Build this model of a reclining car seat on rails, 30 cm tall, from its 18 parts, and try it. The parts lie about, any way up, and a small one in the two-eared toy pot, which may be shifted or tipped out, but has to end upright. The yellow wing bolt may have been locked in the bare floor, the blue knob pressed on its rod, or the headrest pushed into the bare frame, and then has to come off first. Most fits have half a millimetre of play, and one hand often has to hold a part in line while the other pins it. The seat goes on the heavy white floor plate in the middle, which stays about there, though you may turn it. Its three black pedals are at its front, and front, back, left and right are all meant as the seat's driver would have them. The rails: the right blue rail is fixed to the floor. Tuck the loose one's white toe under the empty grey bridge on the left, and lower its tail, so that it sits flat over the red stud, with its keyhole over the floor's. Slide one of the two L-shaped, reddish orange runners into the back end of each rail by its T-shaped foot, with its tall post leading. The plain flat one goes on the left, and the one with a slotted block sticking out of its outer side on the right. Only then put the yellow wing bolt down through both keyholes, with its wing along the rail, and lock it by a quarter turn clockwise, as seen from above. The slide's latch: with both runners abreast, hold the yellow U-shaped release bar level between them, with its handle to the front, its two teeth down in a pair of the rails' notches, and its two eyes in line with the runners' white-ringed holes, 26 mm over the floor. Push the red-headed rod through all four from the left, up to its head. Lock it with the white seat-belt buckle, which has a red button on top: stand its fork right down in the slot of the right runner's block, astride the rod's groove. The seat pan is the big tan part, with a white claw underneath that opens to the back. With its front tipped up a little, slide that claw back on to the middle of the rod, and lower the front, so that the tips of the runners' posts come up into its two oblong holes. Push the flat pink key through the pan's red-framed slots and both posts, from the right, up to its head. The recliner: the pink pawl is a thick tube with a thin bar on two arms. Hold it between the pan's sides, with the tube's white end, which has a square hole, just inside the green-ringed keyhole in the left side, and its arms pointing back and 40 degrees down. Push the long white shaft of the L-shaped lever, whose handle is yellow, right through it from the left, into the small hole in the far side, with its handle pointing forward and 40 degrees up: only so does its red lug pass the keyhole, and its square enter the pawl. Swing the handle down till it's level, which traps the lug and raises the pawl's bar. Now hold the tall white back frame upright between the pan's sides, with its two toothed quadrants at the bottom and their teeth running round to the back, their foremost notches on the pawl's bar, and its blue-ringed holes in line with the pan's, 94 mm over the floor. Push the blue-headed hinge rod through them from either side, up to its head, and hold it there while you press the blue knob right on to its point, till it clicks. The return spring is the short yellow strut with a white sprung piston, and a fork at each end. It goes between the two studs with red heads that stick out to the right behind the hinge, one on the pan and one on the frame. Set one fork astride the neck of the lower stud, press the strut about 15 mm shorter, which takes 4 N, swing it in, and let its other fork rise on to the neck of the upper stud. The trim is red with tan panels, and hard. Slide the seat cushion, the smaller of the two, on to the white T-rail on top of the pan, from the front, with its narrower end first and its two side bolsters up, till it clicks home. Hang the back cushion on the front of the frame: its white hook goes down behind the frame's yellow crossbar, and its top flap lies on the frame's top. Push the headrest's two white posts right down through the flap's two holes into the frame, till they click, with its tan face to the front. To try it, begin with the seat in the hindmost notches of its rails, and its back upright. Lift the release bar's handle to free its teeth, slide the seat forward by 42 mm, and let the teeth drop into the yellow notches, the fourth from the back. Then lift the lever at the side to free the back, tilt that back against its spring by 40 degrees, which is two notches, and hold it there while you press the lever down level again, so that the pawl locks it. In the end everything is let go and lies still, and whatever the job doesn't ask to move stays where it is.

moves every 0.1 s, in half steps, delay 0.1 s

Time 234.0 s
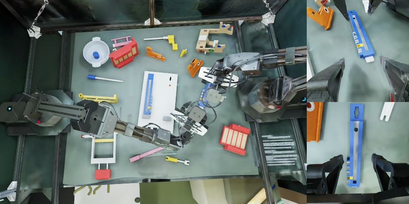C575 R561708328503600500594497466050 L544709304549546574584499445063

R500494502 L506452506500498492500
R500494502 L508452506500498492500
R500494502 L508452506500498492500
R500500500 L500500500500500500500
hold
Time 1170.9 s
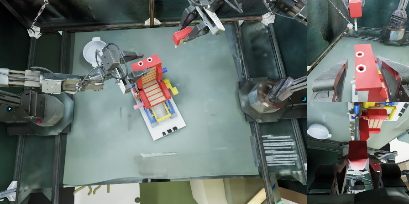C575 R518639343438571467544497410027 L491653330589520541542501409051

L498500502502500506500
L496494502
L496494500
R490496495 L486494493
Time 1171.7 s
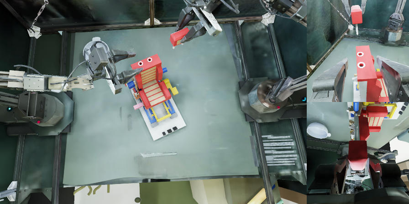C575 R514638341438571467543495410027 L483646326589519541542501409051

R449474475 L461516482501498508500
R449476477502502500490 L469520484501498508500
R449476477 L475522486501500508500
R453482479 L488526493501500510500
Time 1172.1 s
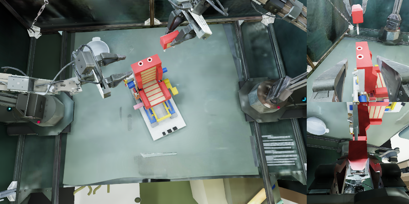C575 R506635336439572467542495409027 L476644323589519541542500409051

R459488483 L500528500501498510500
R463490486 L506530502501498510500
R463494486 L508530500503500510500
R463494484 L508530500503500510500
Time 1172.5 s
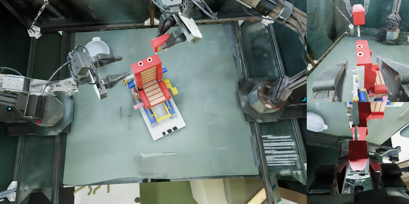C575 R499634334439572468542495409027 L474644323589519542542499409051

R463494484 L508530500503500510500
R465494484 L508528500503500508500
R467492486 L508528500503500508500
R475492490 L508528500503500508500
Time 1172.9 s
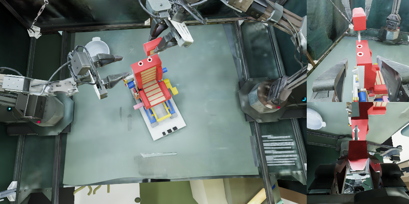C575 R494635331439572468542495409027 L474644323589519542542500409051

R479492491 L508530500503500510500
R480490493 L508530500503500510500
R481492491 L508528502501500508500
R481492491 L510528503503500510500
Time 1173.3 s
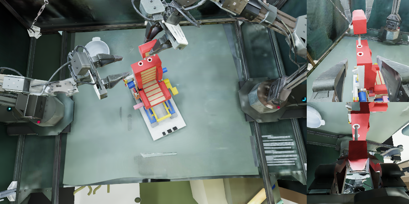C575 R491636329439572468542495409027 L474644322589519541542500409051

R480490493 L508528502503500510500
R480490493 L508530502503500510500
R484488493 L508526502503500508500
R490486495 L508526502503500508500
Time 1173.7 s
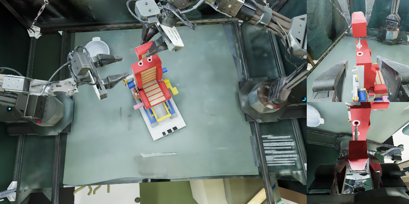C575 R488636328439572468542495409027 L474644322589519541542500409051

R494486498 L508528502501500508500
R496488498 L508530502501498510500
R496490500 L508528502501500510500
R496488498 L508528504503498510500
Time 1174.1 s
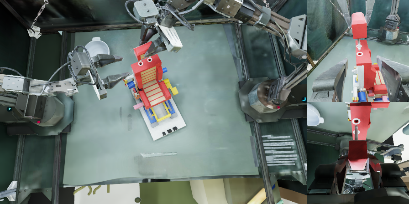C575 R488636328439572468542495409027 L474644322589519541542499409051

R496490498 L510528503503500508500
R496490500 L510528503503500508500
R498490498 L510528503503500510500
R498490496 L510530505503498510500
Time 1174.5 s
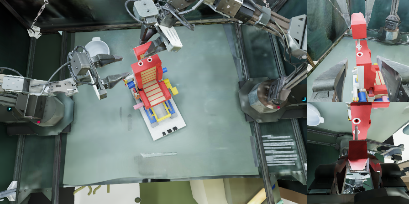C575 R488636328439572468542496409027 L474644322589519541542500409051

R498492498 L508530504501498510500
R498490498 L510528503501500508500
R498490498 L510528503503500510500
R498492498 L510528503503500510500
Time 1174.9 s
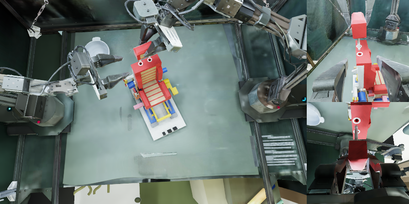C575 R488636328439572468542496409027 L474644322589519541542499409051

R498492500 L508528504503498510500
R498490498 L508528504503498508500
R498494498 L510528503503500508500
R500492498 L510526501503500508500
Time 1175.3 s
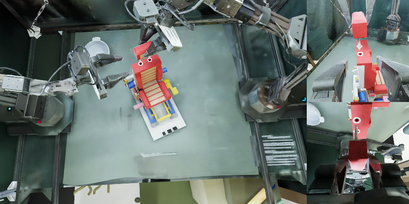C575 R487635328438572468542496409027 L474644322589518541542500409051

R500492498 L510530503501500510500
R500492498 L510530503501500510500
R498494498 L510530503501500510500
R500494500 L508528504503498510500
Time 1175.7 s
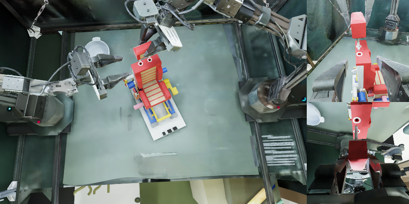C575 R487635328438572468542496409027 L475644322589519541542499409051

R498494498 L508526504503498510500
R498494496 L508528504503498508500
R498494496 L510528503503500508500
R500492496 L510526503503500508500
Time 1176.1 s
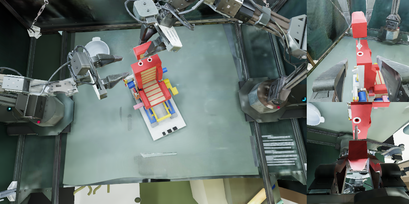C575 R487635328438572468542496409027 L474644322589519541542500409051

R500494498 L510528503503500510500
R500494498 L510530503503500510500
R498494498 L508530502501500510500
R500496498500500500490 L508530504503498510500
R500496498 L508528504503498510500
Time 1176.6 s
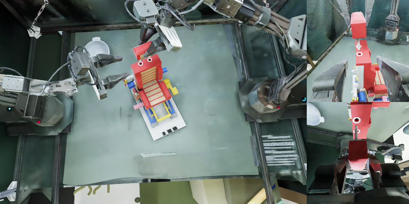C575 R487635328438572468542496409027 L474644322589519541542499409051

R498502498 L510526503503500510500
R500504498500502500490 L510528501503500508500
R498506498 L510526503503500508500
R500512496498502498490 L510526503503500508500
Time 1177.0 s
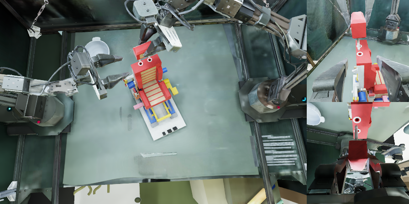C575 R487636329438572469541496409027 L474644322589519541542500409051

R502512496 L510528503503500510500
R502512496 L508528502501498510500
R502510496 L510528503501498510500
R502506496 L510528503503500508500
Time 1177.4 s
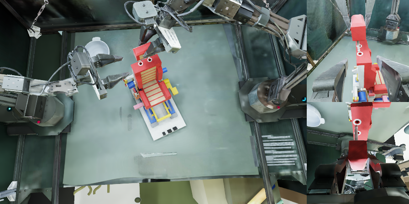C575 R487637329438572469540495409027 L474644323589519542543499409051

R502504494 L510526501503500508500
R502502496 L510526501503500508500
R502502494 L510530503503500510500
R502502494 L510530501501500510500
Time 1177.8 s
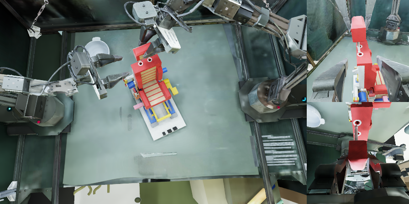C575 R487637329438572469540495409027 L474644322589519541542500409051

R502502494 L510532501501500510500
R504500496 L510528503501500510500
R502502494 L510528503503500510500
R502498496 L510528503503500508500
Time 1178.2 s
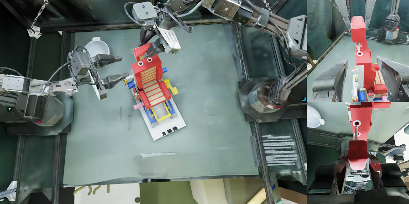C575 R487638328439572469540495409027 L474644322589519541542499409051

R502496496 L508526504503498508500
L508528504503498510500
R502496498 L508528504503498510500
L510530503503500510500
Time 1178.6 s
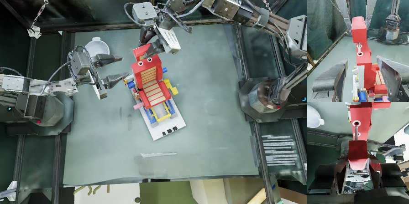C575 R487638328439572469540495409027 L474644322589519542542499409051

R502498496 L510526503503500508500
L510528501503500510500
R502496498 L510528503503500508500
L510528501501500508500
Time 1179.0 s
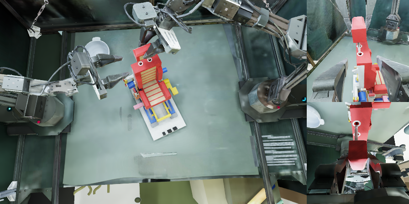C575 R487638328439572469540495409027 L474644322589519541542500409051

R502496496 L510528503503500510500
R502496498 L510530503501500510500
R502496498 L510528503501500510500
R502496498 L508528504503498510500
